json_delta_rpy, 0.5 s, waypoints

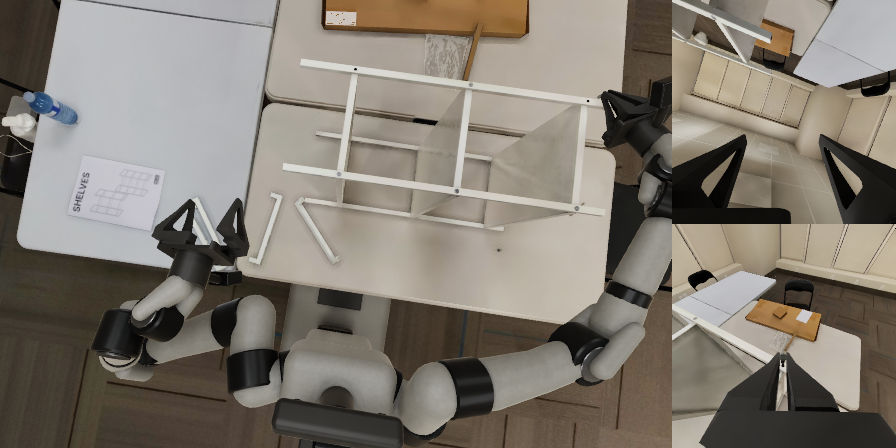R 614 -432 569, 80 42 -44, 47 -88 2, 8. L 278 250 673, 93 -2 -37, -12 94 -33, 89. Camera 227 38 1309, 8 2 -100, 15 -99 0

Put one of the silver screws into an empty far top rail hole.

{"right": {"position": {"x": 4.2, "y": -0.3, "z": -8.1}, "rotation": {"roll": 0.1, "pitch": -0.6, "yaw": -0.3}, "grip": 0.02}}
